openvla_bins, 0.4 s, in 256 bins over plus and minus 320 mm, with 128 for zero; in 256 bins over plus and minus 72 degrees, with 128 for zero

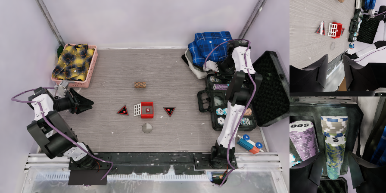R 453 -110 1079, -12 46 88, -2 -89 46, 48. L -269 35 905, 72 -23 65, 42 -61 -68, 33. Camera 955, -2 -50 -87

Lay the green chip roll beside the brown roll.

128 128 126 128 128 128 74 128 128 128 128 128 128 96
